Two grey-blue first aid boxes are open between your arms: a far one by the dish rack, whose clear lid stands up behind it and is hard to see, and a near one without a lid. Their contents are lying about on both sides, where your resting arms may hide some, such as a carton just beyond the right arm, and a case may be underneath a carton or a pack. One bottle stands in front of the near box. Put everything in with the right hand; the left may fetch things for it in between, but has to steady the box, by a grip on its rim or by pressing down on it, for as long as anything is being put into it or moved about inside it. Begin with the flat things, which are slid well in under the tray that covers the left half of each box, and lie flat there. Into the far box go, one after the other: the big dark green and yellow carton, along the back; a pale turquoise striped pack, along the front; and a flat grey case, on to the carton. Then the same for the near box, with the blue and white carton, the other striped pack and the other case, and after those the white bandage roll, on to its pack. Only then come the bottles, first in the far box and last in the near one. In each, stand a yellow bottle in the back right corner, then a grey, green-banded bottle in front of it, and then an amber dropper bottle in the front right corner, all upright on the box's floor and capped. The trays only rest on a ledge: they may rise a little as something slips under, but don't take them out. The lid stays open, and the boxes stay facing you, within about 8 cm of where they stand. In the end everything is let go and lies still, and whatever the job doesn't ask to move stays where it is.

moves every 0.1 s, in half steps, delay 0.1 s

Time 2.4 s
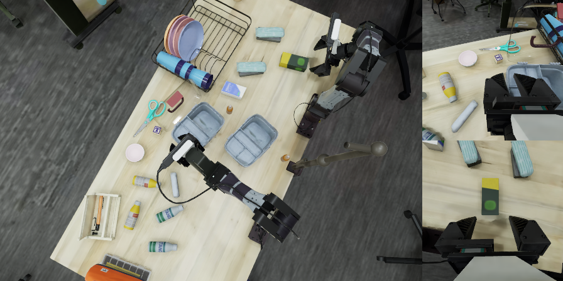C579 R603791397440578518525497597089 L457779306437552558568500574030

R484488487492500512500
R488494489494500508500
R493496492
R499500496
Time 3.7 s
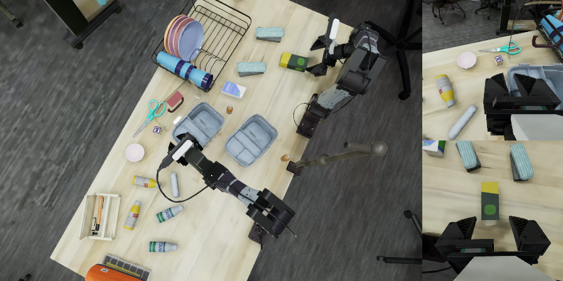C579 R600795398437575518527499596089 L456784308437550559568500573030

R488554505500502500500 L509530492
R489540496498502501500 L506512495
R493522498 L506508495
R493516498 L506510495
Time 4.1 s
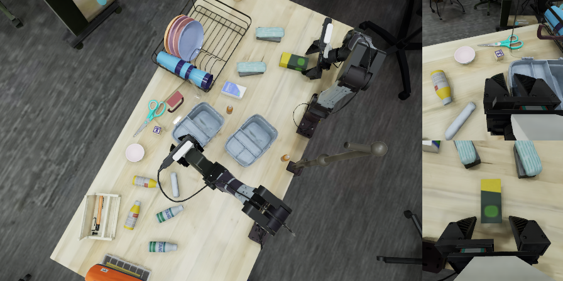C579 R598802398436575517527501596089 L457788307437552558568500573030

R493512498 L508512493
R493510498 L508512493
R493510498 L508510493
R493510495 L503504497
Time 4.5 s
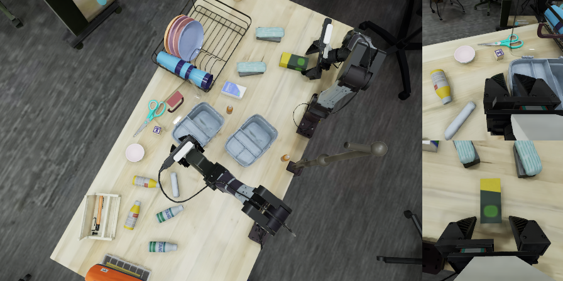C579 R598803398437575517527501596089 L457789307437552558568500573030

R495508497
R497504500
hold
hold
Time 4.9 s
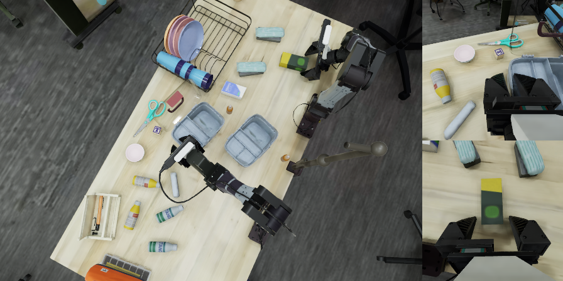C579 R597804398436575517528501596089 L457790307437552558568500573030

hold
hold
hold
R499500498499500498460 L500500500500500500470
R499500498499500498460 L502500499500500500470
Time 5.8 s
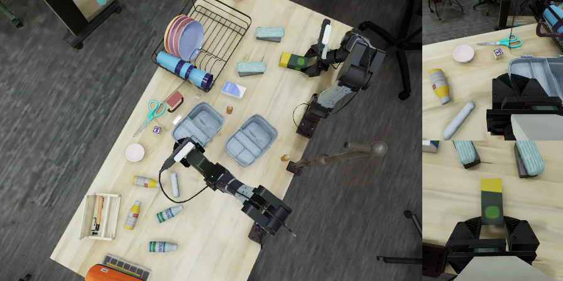C579 R597804398436575517528502596056 L458789307438552559569499573004

R491478484496496501490
R478458469491492502490
R458424454492484497490
R443392454499474490490
R423376453507468484490
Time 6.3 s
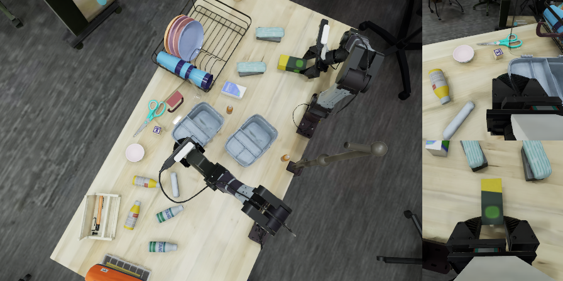C579 R592797393436577510520503598056 L458789307438552559569499573004

R410378448506468482490
R399392437502470480490
R399402437499472477490
R397408441503474476490
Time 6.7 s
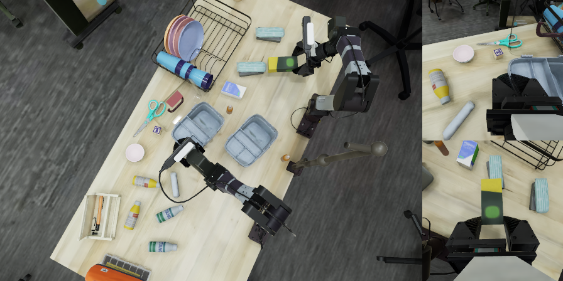C579 R577782386442581502498496600056 L458789307438552559569499573004

R396410447508476475490
R393416449512478474490
R390418452516478476490
R384426454519476476490
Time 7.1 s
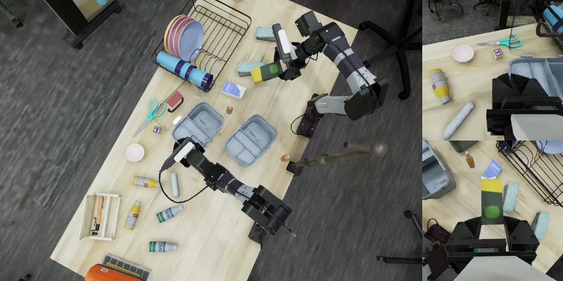C579 R554767371454588491469494595056 L458789307438552559569499573004

R381434457522476476490
R376442456527474477490
R373446456530472480490
R374458458531472484490
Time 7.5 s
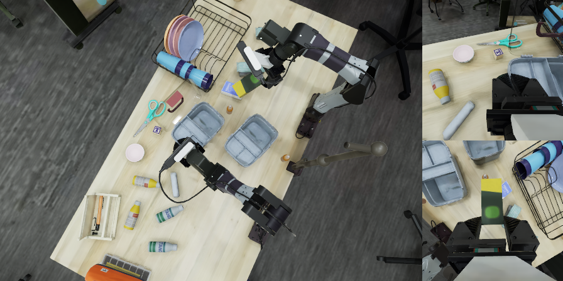C579 R536760360468594487448494585056 L458789307438552559569499573004

R377470461531470487490
R390492467529474491490
R400506472528476492490
R422520483523482496490
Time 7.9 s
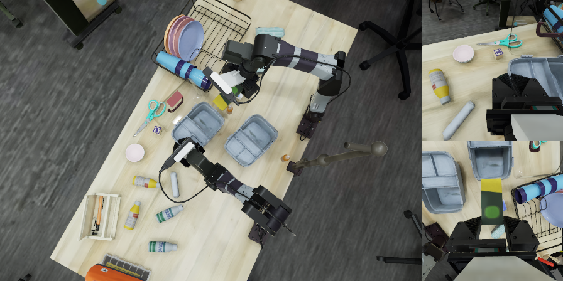C579 R513760348481598492429491570056 L458789307438552559569499573004

R431522490520484499490
R452514499515490503490
R460500505512494505490
R471488509511496509490
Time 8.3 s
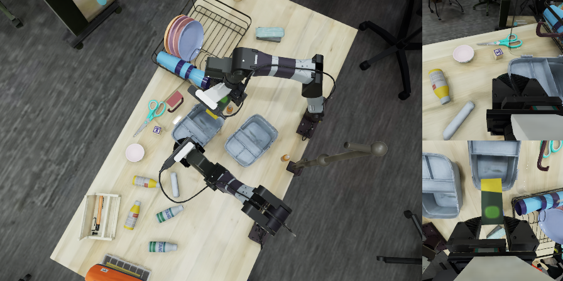C579 R508766345488599495424494565056 L458789307438552559569499573004

R474478512510498512490
R479478513510498512490
R478478511510498512490
R478478511510498512490
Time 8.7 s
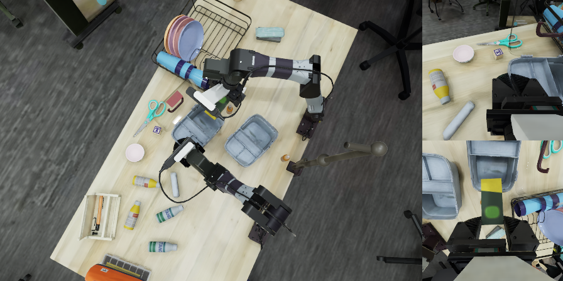C579 R507767345489599495424494565056 L458789307438552559569499573004

R478478511509498513490
R482482510506498510490
R487488509507498508490
R491490505502498506490
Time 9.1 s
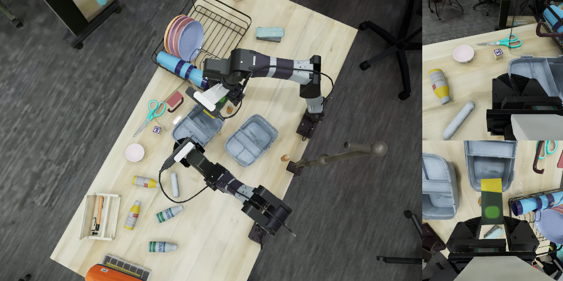C579 R505766345486599498424491564056 L458789307438552559569499573004

R493492504
R497496500
hold
hold
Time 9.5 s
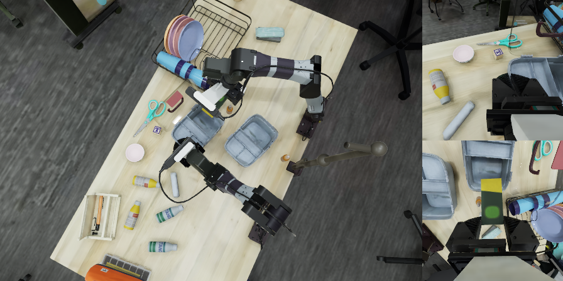C579 R504765346484599499423488563056 L458789307438552559569499573004

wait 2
R499506496500504497490
R496514493502504493490
R490526485504504489490
R485540476503506485490
R485552473503506479490
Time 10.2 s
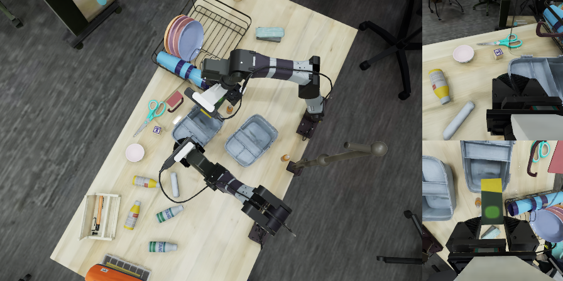C579 R502765345484599500423487563056 L458789307438552559569499573004

R488556474502508477490
R490552477503508479490
R492550475502508480490
R494548474502510480490
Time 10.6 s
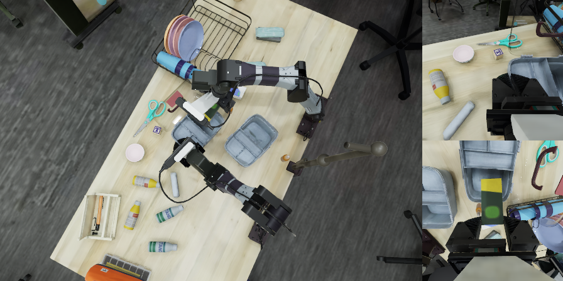C579 R497772340491600501423493564056 L458789307438552559569500573004

R492550472500510482490
R489552472498512486490
R488552471497512487490
R476556465492512494490
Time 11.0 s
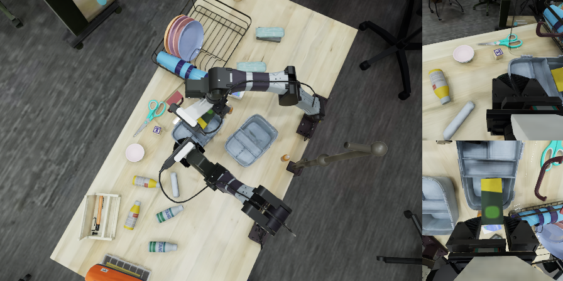C579 R495776337494600501425495566056 L458789307438552559569500573004

R459566456487512500490
R437576448479510515490
R415584441471510528490
R415572438467506541490
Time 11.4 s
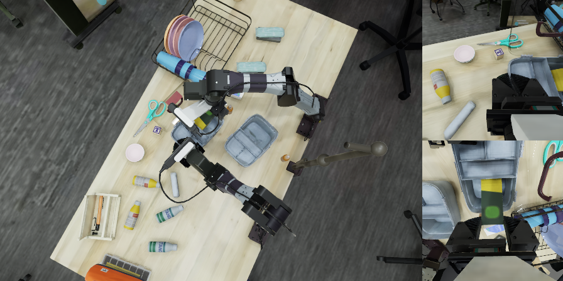C579 R492785334495600497429499570056 L457789307437552558568501573004

R425536449468506551490 L504500502
R447514469473506552490 L504500502
R448492473474504556490 L504500502
R445494476478500558490
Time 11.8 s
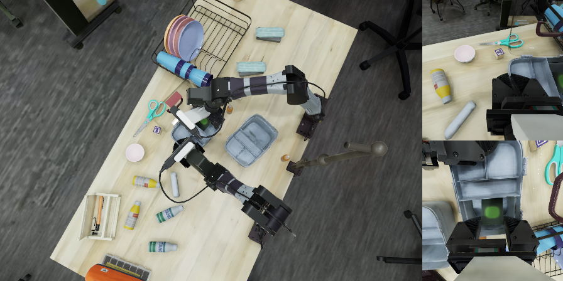C579 R488793329480597487431495572056 L457789307437552558568501573004

R444492477480498559490 L503500503
R441490477483494560490
R435490477483492560490
R441492480486492554490
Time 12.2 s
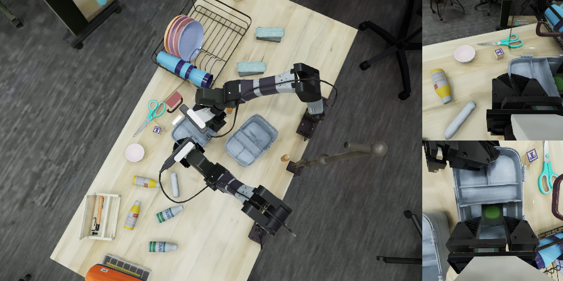C579 R485797326460589480432486572056 L457789307437552558568501573004

R451496479489490549490
R471500485492492533490
R488506492496496520490
R495502494496496511490
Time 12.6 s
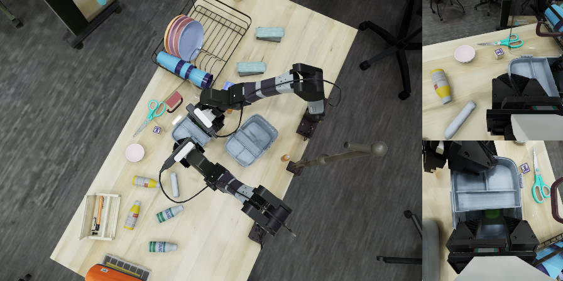C579 R481800325446580474433477571056 L457789307437552558568501573004

R497500497497498508490
R500498497497498505490
R499498496
R500498494
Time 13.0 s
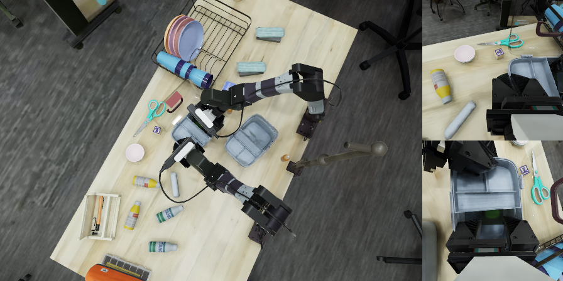C579 R481800325445579474433476570056 L457789307437552558568501573004

R500498494
R502498496
R502496496
R502496499
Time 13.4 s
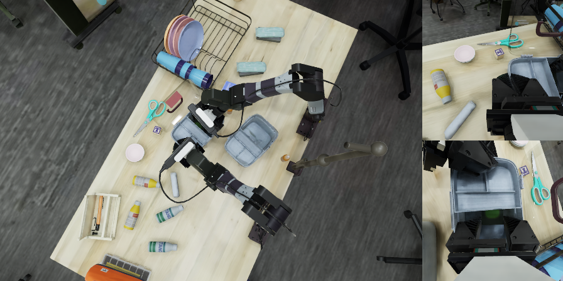C579 R481800325444578473433476570056 L457789307437552558568501573004

R502496499
R502496499
R502496499
R500496500
R499494498
R499494498
R498494501
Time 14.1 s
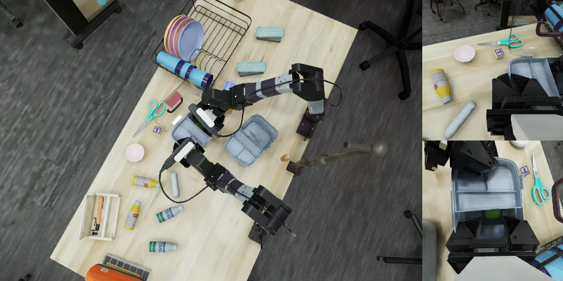C579 R481800324444578472433476570056 L457789307437552558568501573004

R497496500501500502514
R497496500501500502505
R497496500
R502506499
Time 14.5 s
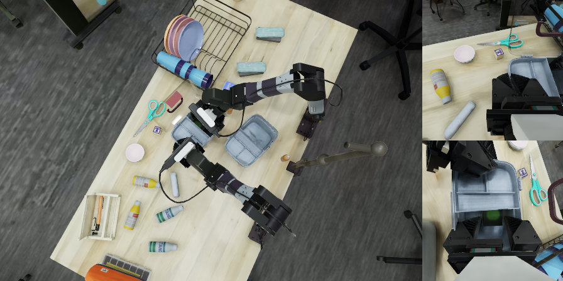C579 R481799325442577472433475570062 L457789307437552558568501573004

R503512500
R503514500
R503514500
R503514500
R503514500
R513506502500502494500
R521502506501500492500
R533480514499500490500
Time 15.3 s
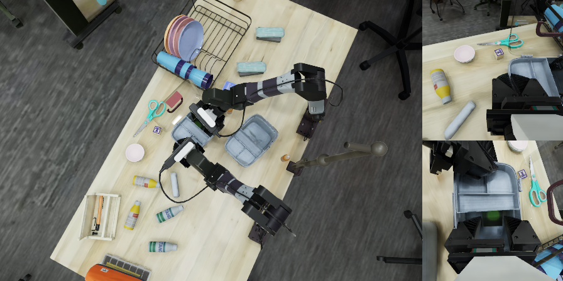C579 R481798324442577472433475570061 L457789307437552558568500573004

R544460520499500490500
R556434531499498490500
R562414536498494489500
R558408543495498491500
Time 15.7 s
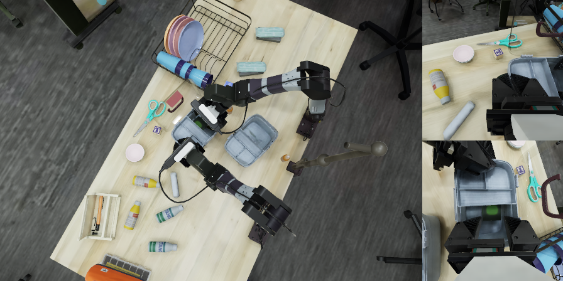C579 R485793327444579473433476570060 L458789307438552559569500573004

R549408551496504495500
R559428560492514497500
R572440565489520496500
R595464577486526496500
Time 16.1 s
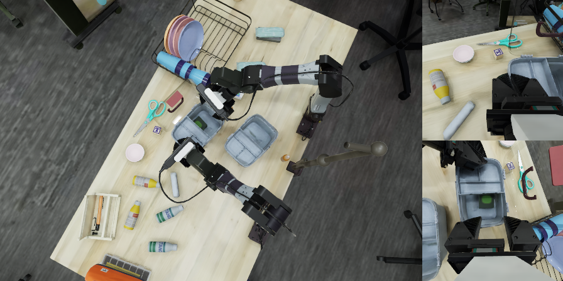C579 R491780337444579474436478574060 L458789307438552559569500573004

R616488583482532494500
R630514584478534493500
R630524584478534495500
R626526582476532500500
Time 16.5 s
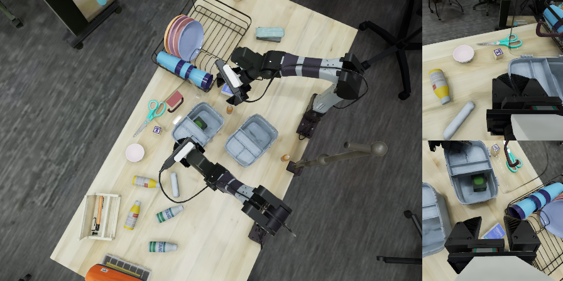C579 R508776353440577481451484586060 L458789307438552559569500573004

R624528581479530503500
R620528576480528507500
R619530572482524510500
R611528565484522511500
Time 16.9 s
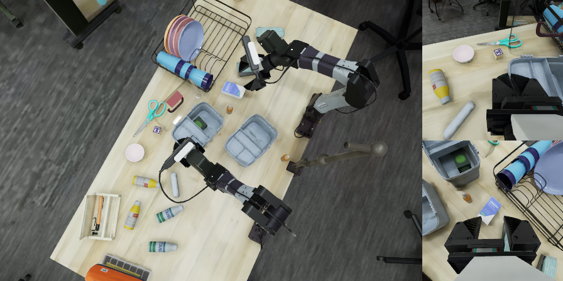C579 R528781371436576488474493596060 L458789307438552559569500573004

R603526559486520512500
R590522547489514512500
R579520537489510512500
R567520529491508511500
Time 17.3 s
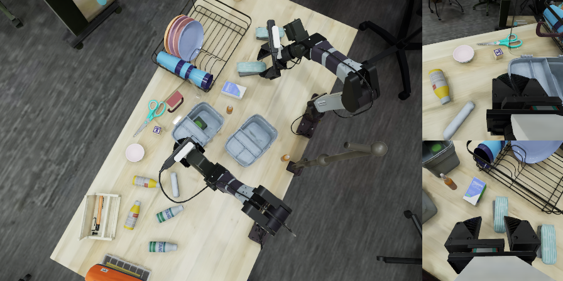C579 R545784386431572498492496600060 L458789307438552559569500573004

R559524523487508509500
R542520512488506508500
R528514502490504506500
R511506491491500505500
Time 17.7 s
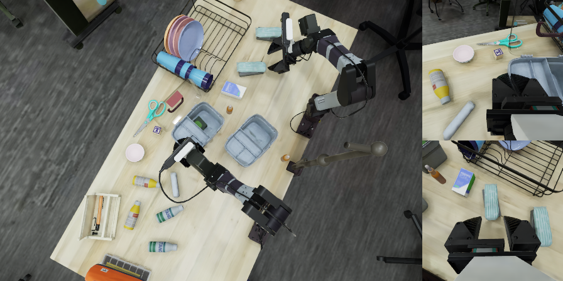C579 R555787394430571502501499600060 L458789307438552559569500573004

R503502485492498507500
R498502483491496505500
R500502484493496504500
R500504484493498504500
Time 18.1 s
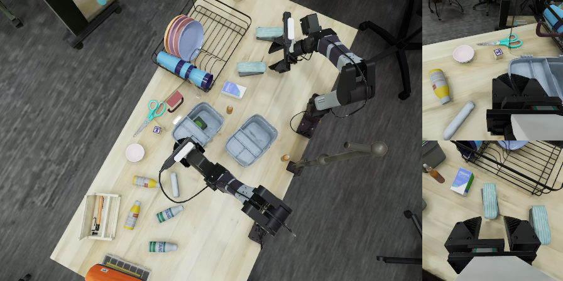C579 R556787394429571502501498600060 L458789307438552559569500573004

R500502484493498504500
R500502487493498504500
R499502490494498502500
R501504492
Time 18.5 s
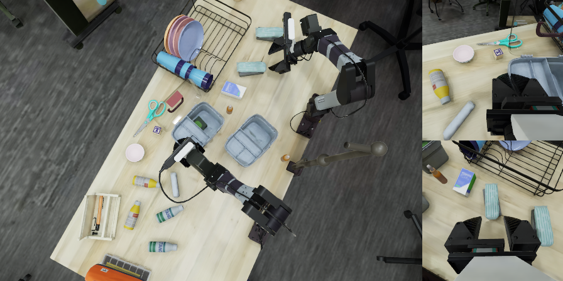C579 R556787393428570500500500600060 L458789307438552559569500573004

R499502496
hold
hold
hold
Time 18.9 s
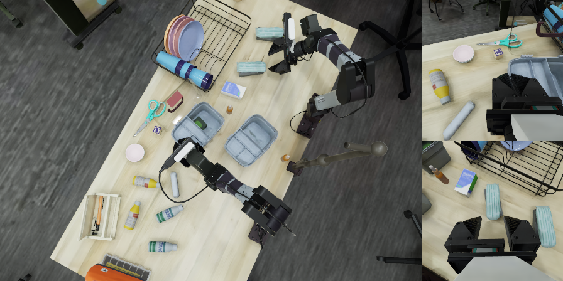C579 R556787392428569499500502600060 L458789307438552559569500573004

R493510511504502502523
R487518522507504502523
R480536525510504502512
R472550526510502502500
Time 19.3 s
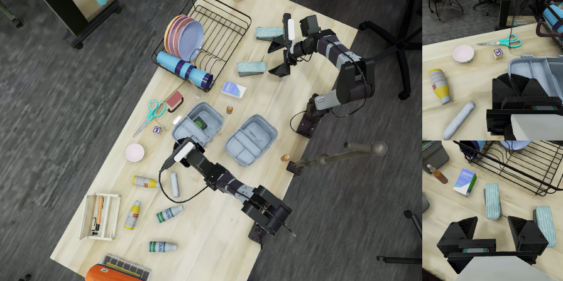C579 R555790393427569500501501600083 L458789307438552559569500573004

R473560518507500502500
R479562513504500499500
R488548508502502499500
R494536502500502497500
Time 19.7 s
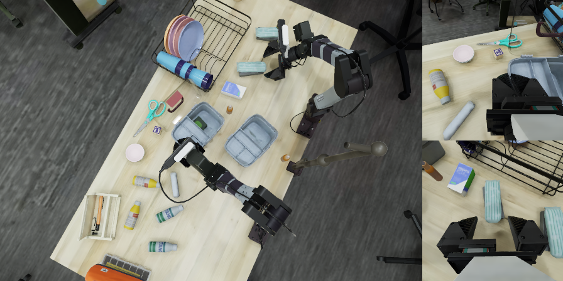C579 R552799392427569498499502600083 L458789307438552559569500573004

R498520504
R498512507
R498506507
R498506507
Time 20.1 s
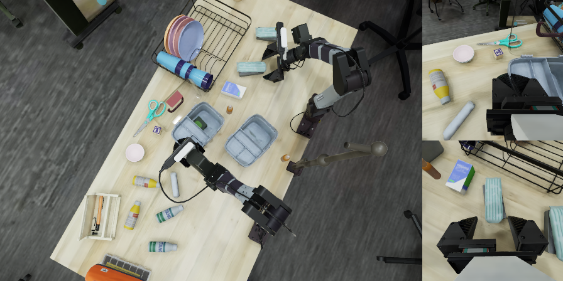C579 R552802392427568498499503600083 L458789307438552559569500573004

R500506506
R500506506
R501506504
R503506503
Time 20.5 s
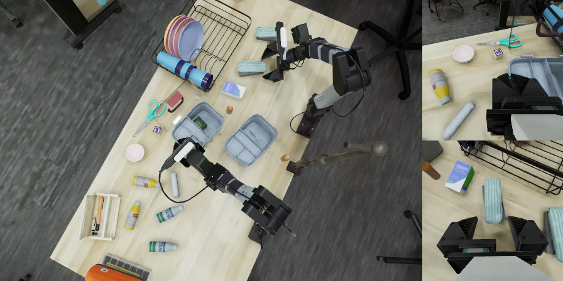C579 R551802392427568498499502600083 L458789307438552559569500573004

R503506503
R503504500
hold
hold
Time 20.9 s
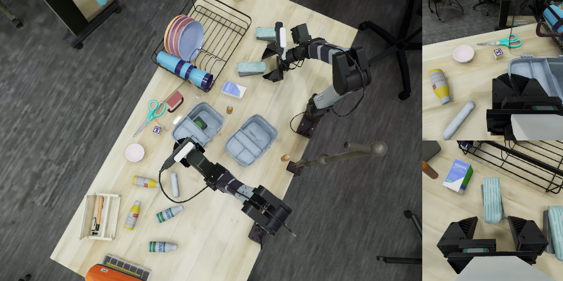C579 R552803393428569499500502600083 L458789307438552559569500573004

hold
hold
R500500500500500500460
R500498500500500500460
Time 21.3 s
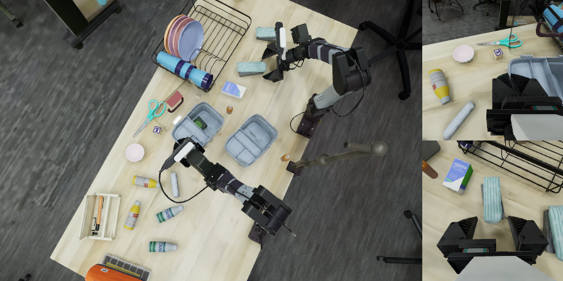C579 R552803393428569499500502600073 L458789307438552559569500573004

R500498500500500500460
R500498500500500500460
R500498500500500500463
R500498500500500500463
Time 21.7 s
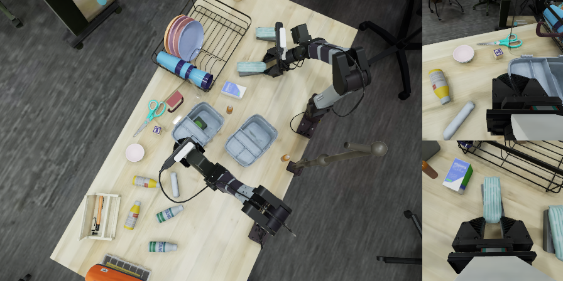C579 R552803393428570499500502600038 L458789307438552559569500573004

R499498498500500500463
R502486480490498495490
R503472461481496490490
R491440447480490483490
R479410442482484479490
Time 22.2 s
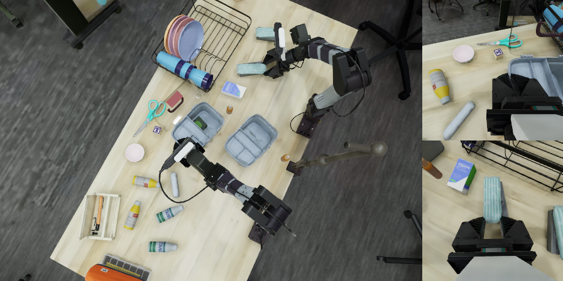C579 R552802389430572494499507600038 L458789307438552559569500573004

R454388437489476475490
R440386427494472474490
R433404410494468468490
R434418401494468466490
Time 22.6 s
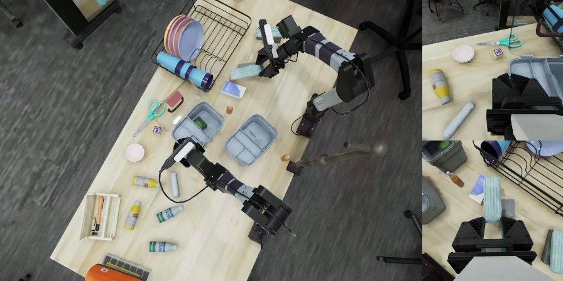C579 R539783378442579480479509597038 L458789307438552559569500573004

R431430398497468463490
R428442401500466460490
R428456401505464459490
R430462402509464461490
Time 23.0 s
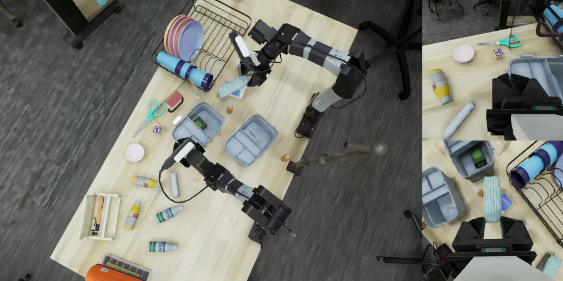C579 R525772362458586470460512591038 L458789307438552559569500573004

R432470411513464466490
R434476417514466470490
R443488433516470476490
R452500444516472479490
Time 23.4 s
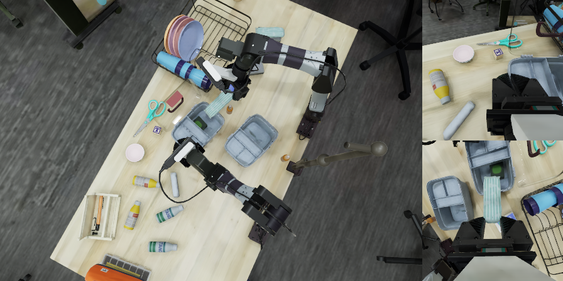C579 R507766343479593468439513578038 L458789307438552559569500573004

R466506463512480487490
R469506476508486493490
R488504495505494496490
R493498504
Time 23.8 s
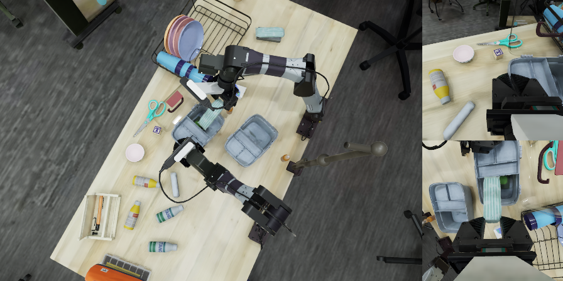C579 R502768337486595471433513573038 L458789307438552559569500573004

R500496506
R498496504
R495496504
R495496504
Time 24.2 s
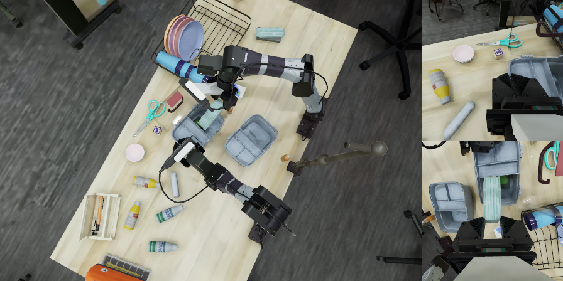C579 R502768337487595471433513573038 L458789307438552559569500573004

R495498504
hold
hold
hold
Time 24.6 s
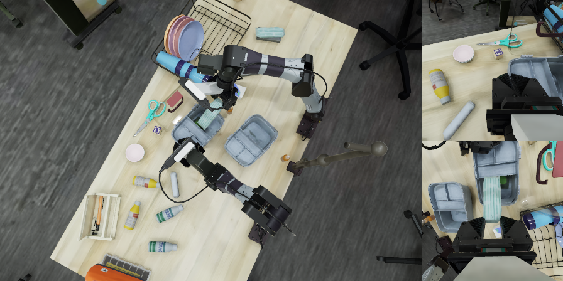C579 R501767337487595472432512572038 L458789307438552559569500573004

hold
hold
hold
R501508504504498499490
R503516510510498499490
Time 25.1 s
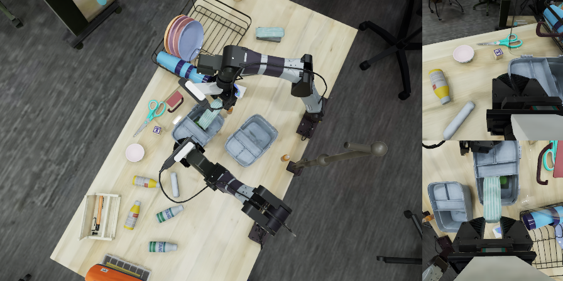C579 R501768337487595472432512572038 L458789307438552559569500573004

R508530506510496497490
R513542500510496494490
R509544489508496493490
R503538482506496498490
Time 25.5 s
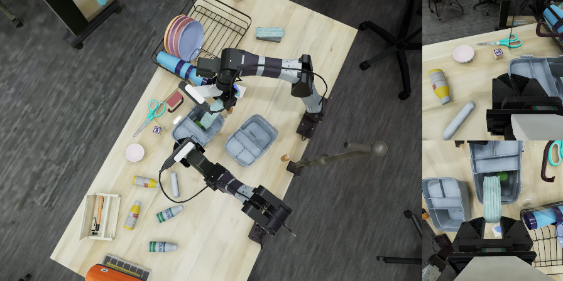C579 R503774338493597476431513571038 L458789307438552559569500573004

R495534475503498500490
R489534472500500500490
R484532472497502500490
R480536470496504498490
